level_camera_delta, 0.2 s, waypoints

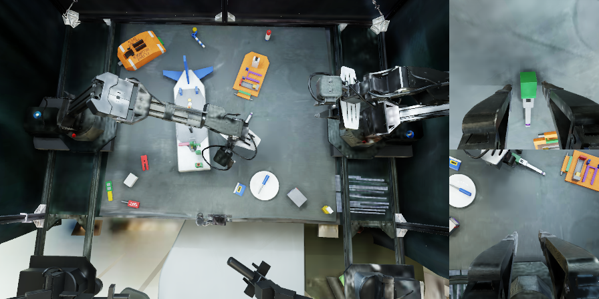R 253 708 238, -48 88 1, 3 0 100, 24. L 53 944 224, 7 99 13, -87 0 49, 34. Camera 963, 0 98 18, 100 0 0

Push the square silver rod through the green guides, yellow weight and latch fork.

R500500500500500500499 L499502500500500501501
